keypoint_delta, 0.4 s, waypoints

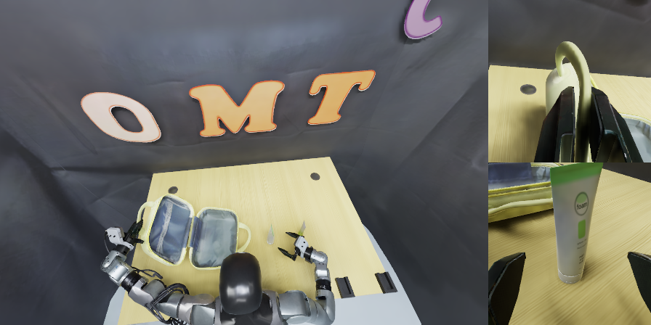R 156 992 340, -82 22 54, 55 -1 84, 78. L -456 797 358, 24 7 97, 94 -25 -21, 9. Camera 1094, -3 77 64, 100 3 0

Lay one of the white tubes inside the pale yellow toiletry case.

R449517534502499503497502496 L500499500495502501507499498
